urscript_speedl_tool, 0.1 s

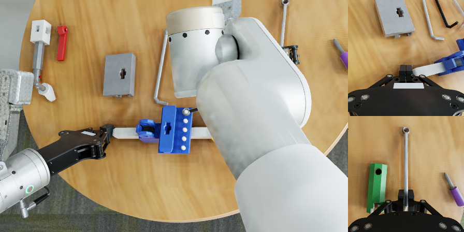R -50 694 303, 26 91 34, 97 -24 -8, 5. L -323 700 219, 42 73 54, 90 -28 -33, 0. Camera 715, -28 91 31, 96 29 0

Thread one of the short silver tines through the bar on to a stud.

speedl(in_tool([0.029, 0.031, -0.121, -0.01, -0.03, 0.00]), a=5) # right
rq_move(255) # right
speedl(in_tool([0.000, 0.000, 0.000, 0.00, 0.00, 0.00]), a=5) # left
rq_move(255) # left
